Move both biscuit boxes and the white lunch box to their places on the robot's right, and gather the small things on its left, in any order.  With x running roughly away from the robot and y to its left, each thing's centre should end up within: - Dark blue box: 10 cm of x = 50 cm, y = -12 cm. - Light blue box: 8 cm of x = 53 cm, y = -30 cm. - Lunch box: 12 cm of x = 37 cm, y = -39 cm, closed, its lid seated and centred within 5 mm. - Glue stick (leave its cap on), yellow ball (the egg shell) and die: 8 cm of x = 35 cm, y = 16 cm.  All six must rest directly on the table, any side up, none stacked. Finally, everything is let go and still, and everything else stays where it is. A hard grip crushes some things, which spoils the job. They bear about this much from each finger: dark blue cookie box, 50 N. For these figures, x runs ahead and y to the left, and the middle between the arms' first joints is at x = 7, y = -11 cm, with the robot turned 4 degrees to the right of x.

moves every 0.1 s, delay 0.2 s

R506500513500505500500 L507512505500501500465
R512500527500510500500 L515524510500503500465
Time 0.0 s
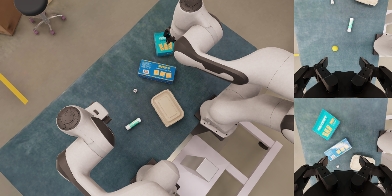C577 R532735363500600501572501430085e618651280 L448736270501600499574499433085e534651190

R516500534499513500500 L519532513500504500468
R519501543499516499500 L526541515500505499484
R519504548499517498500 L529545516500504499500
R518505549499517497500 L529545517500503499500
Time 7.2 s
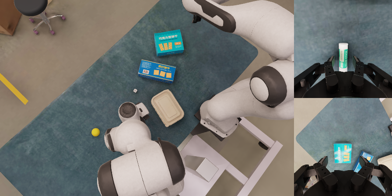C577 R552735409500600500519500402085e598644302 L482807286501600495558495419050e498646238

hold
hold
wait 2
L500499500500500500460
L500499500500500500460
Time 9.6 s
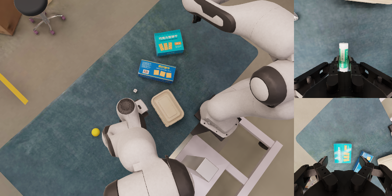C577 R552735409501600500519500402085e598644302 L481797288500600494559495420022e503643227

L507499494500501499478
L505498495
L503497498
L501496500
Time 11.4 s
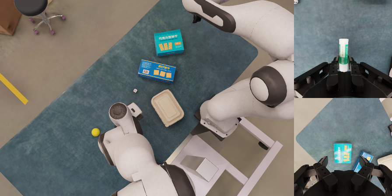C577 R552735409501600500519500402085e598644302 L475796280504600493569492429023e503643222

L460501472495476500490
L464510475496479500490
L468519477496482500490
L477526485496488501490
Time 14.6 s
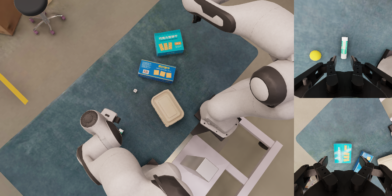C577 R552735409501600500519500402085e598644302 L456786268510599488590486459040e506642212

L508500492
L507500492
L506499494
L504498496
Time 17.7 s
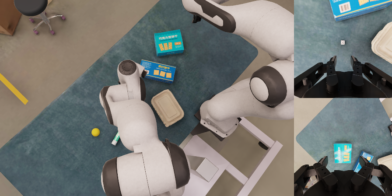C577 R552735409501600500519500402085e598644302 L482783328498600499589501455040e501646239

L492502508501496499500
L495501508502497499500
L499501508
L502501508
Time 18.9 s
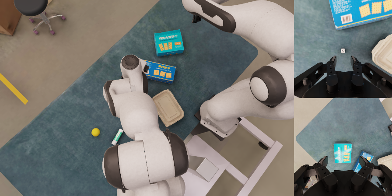C577 R552735409501600500519499402085e598643302 L483786334499600500591501458040e501648245

hold
hold
hold
hold
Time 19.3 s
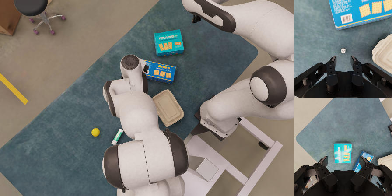C577 R552735409501600500519499402085e598643302 L483786334499600500591501458040e500649246

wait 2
L500512501e498504509
L500542501500501500500e495515532
L499571500499502500500e492528553
L500581496e491533559
L500566495e492528548
L500540497
L500515502
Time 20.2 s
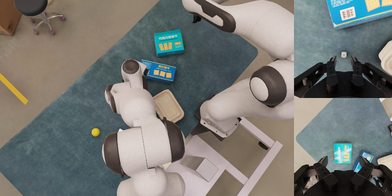C577 R552735409501600500519499402085e598643302 L483800334499600501590501456040e499653255

L500498506
L500493505
L500494502
L501496499
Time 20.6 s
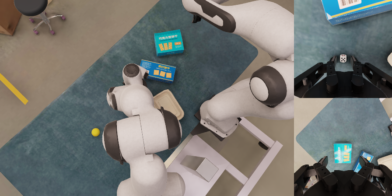C577 R552735409501600500519499402085e598643302 L483808333499600499590500456040e498658262

L501497497
L501498496
L501498496
L501499497
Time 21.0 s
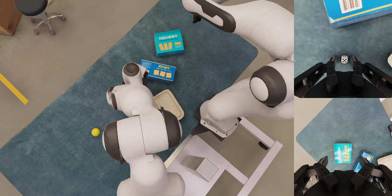C577 R552735409501600500519499402085e598643302 L482807334499600500590501456040e498658262

L501499497
L501500497
L501500498
L501500498
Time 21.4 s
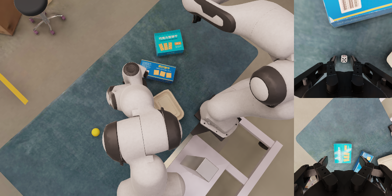C577 R552735409501600500519499402085e598643302 L483807334499600499590500456040e498657261

L501500498
hold
hold
hold
hold
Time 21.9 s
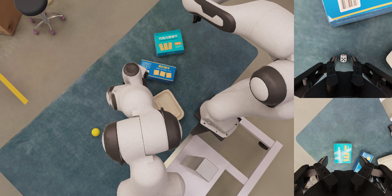C577 R552735409501600500519499402085e598643302 L483807333500600499590500456040e498657261

hold
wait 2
L500501500501501500460
L500501501501501500460
L500501501501501500464
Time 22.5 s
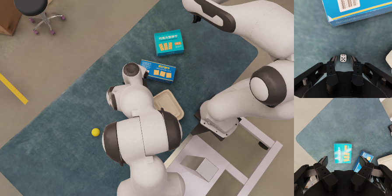C577 R552735409501600500519499402085e598643302 L483807333500600499590500456040e498657261

L499500501501500500479
L499501501500500500484
L500501500500500500484
L500501500500500500484
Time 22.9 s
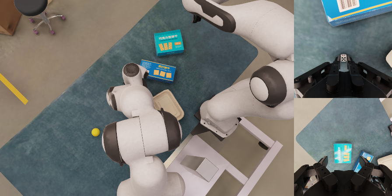C577 R552735409501600500519499402085e598643302 L483807333500600500590500455016e498657261

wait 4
L500490501
L500479501
L500465500
L500453499
L501446497
L501443496
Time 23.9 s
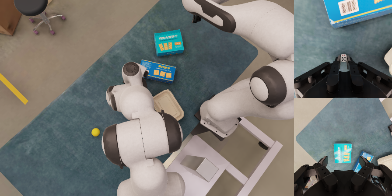C577 R552735409501600500519499402085e598643302 L483803334500600500590501455016e498655258

L501458494
L501475493
L500491493
L500500493
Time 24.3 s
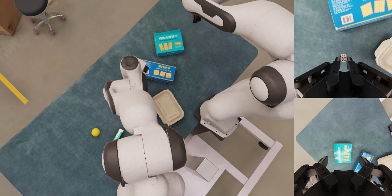C577 R552735409501600500519499402085e598643302 L483789335500600501589501455016e500650249

L500503495
L500502498
L499500500
L499499502
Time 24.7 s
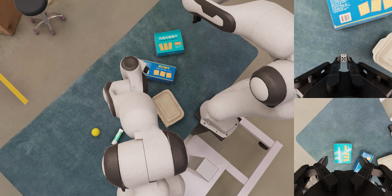C577 R552735409501600500519499402085e598643302 L483787333500600500589500455016e500649246

L499499502
L499499503
L499499503
L499499503
L499499503
L499499502
hold
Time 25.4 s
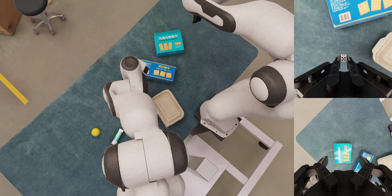C577 R552735409501600500519499402085e598643302 L483787333500600500589500455016e500649246

hold
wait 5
L493501488500494500490
L485501475500489500490
L481501467500487500490
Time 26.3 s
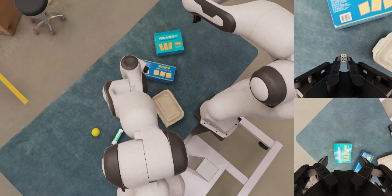C577 R552735409501600500519499402085e598643302 L483787333500600500590500456016e500649246

L478500458501485500490
L477496453502483500490
L478493452503483501490
L478492451503482501490
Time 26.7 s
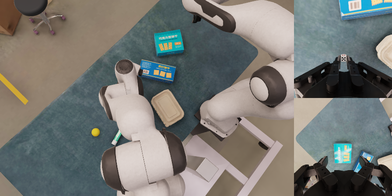C577 R552735409501600500519499402085e598643302 L478789328500600497594499465016e499648245

L478492450503482501490
L479492452503482500490
L479493452504482500490
L478494452504482501490
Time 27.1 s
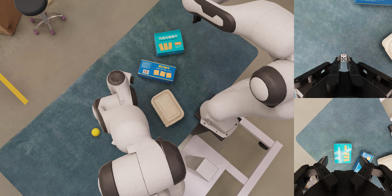C577 R552735409501600500519499402085e598643302 L469789314500600496599500485016e499646237

L479494453504483501490
L480495452503483501490
L480494452503482501490
L481494454503482501490
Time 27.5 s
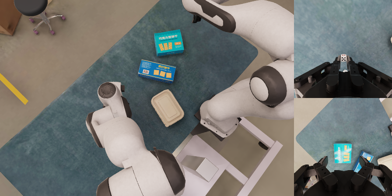C577 R552735409501600500519499402085e598643302 L462788303500600497600500501016e498644230

L480494454504482501490
L480495454504482501490
L481495455504483501490
L482496455504482501490
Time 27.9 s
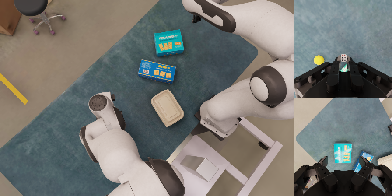C577 R552735409501600500519499402085e598643302 L454788289500600496598500521016e498643223

L482497455504482501490
L483498457504482502490
L484506460504484502490
L486513463503485502490
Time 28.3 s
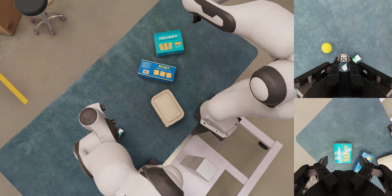C577 R552735409501600500519499402085e598643302 L447788276501600496592500538016e499643217

L493527474503489501490
L499539484502493501490
L502545492501496501490
L504545496
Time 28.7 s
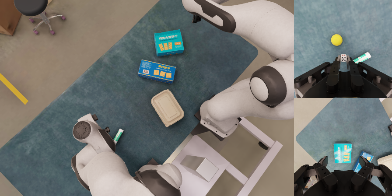C577 R552735409501600500519499402085e598643302 L442791266500600499586501551016e498643216

L503541498
L501531498
L499521500
L497513502
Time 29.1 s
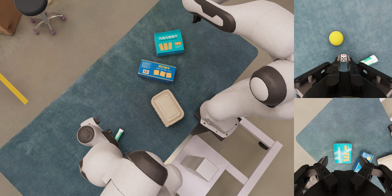C577 R552735409501600500519499402085e598643302 L443802264500600499584500554016e491645227

L497508503
L498505502
L498504501
L498504500501501501518
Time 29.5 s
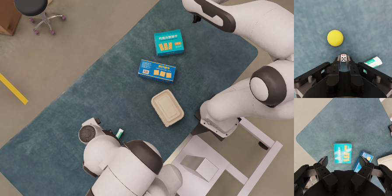C577 R552735409501600500519499402085e598643302 L443806265500600498584501554016e488646233

L498504500501501501518
L498504499501501501518
L498504498501501501508
L498503497
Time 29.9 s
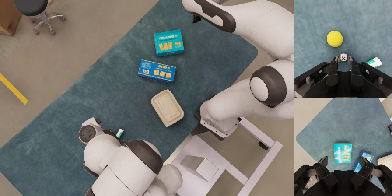C577 R552735409501600500519499402085e598643302 L443806265500600499584500554026e488647233

L499502498
hold
hold
hold
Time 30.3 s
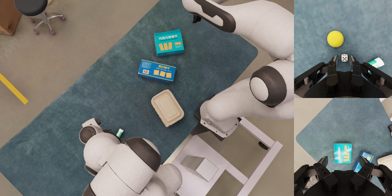C577 R552735409501600500519499402085e598643302 L442807265499600499585501553034e487647235

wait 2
L500480500
L500462500
L501449501
L504440503
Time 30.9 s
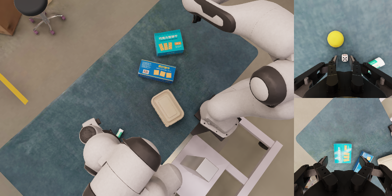C577 R552735409501600500519499402085e598643302 L442807264499600499585501552034e487647235

L507438503503498499500
L508440500
L507457496501498500534
L507473494500498501534
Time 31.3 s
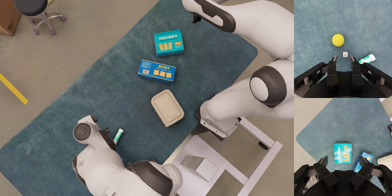C577 R552735409501600500519499402085e598643302 L441793266500600499586501552034e495643218

L507487494499498501532
L508497493498498501519
L508500493498499500506
L508500493
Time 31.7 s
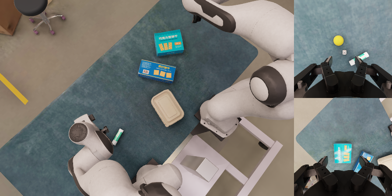C577 R552735409501600500519499402085e598643302 L440784266500600501585499552065e502643207

L506499494
L504498496
L503496498
L501496499
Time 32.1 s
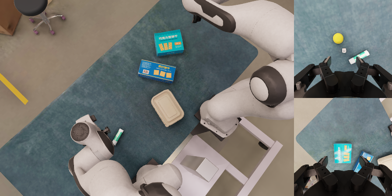C577 R552735409501600500519499402085e598643302 L442785265500600498585501552068e503643207

L500497500
hold
hold
hold
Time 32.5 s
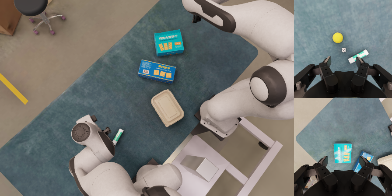C577 R552735409501600500519499402085e598643302 L443784265500600499585501553068e504643205

hold
hold
hold
hold
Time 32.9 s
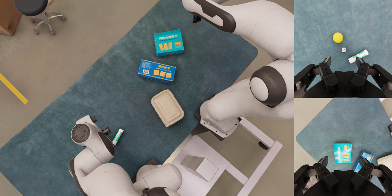C577 R552735409501600500519499402085e598643302 L443784265500600499585500553068e504643205

L495501502499501501500e498499508
L483501506499504502500e495498523
L470502514498508502500e489498541
L461506524499511501500e480499557
L460513532500512499500e469501565
L468519532500511498500e463503560
L479521526499507497500e465504546
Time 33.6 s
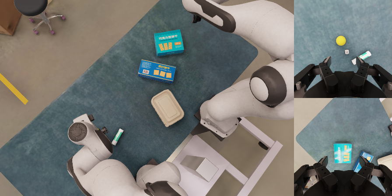C577 R552735409501600500519499402085e598643302 L437782266497600500588503547068e505643210

L488519519500504497500
L493513514501502497500
L495508511
L496505510
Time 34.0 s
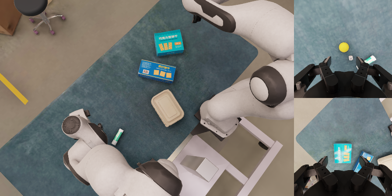C577 R552735409501600500519499402085e598643302 L431785271498600498591503541068e499643220

L496505510
L496505509
L497506507
L498505504
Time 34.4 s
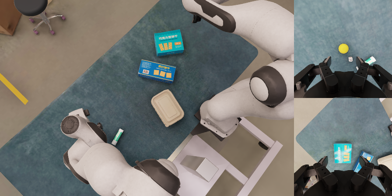C577 R552735409501600500519499402085e598643302 L431785272499600499591501541068e498643221

L499503502
hold
hold
L501497499
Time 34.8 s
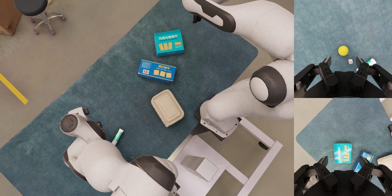C577 R552735409501600500519499402085e598643302 L430787273500600499592500540068e496643223

L501497499
L501497499
L501497499
L501497499
L501497499
L501497499
L501497499
L500504499e498501502
L500520500e483504514
L500541500e465511528
L502562499e448519542
L504574497e438526550
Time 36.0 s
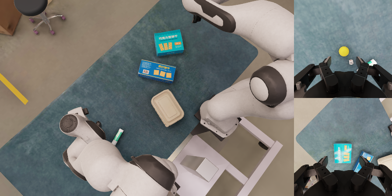C577 R552735409501600500519499402085e598643302 L429788274499600500592501540068e494644225

L505569497498500498500e442526547
L504550498497500497500e457522535
L501530500
L497514503
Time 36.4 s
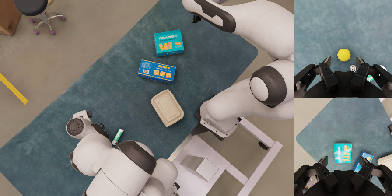C577 R552735409501600500519499402085e598643302 L430803273498600501591501540068e483648232

L495506505
L497504504
L499506502
L501506500
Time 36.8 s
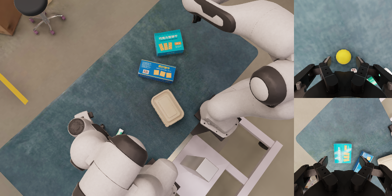C577 R552735409501600500519499402085e598643302 L430807273500600500591500540068e479650236

L502506500
L501505500
L501503501
hold
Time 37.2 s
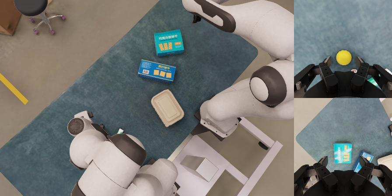C577 R552735409501600500519499402085e598643302 L430808273500600500591500540068e478651237

hold
hold
L500498499
L500498498
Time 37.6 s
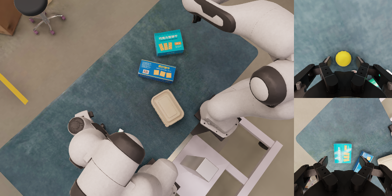C577 R552735409501600500519499402085e598643302 L430809273500600499592500540068e477651238

L499498498
L500498498
hold
hold
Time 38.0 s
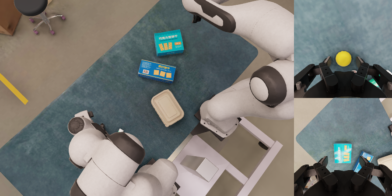C577 R552735409501600500519499402085e598643302 L430809273500600499591500540068e477651238

hold
hold
L501498500501500501460
L501498500501500501460
L501498499501500501460
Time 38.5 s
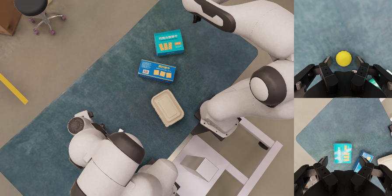C577 R552735409501600500519499402085e598643302 L430809273500600499591500540066e477651238

L501498499501500501460
L501498499501500501460
L501498499501500501460
L501499499500500500460
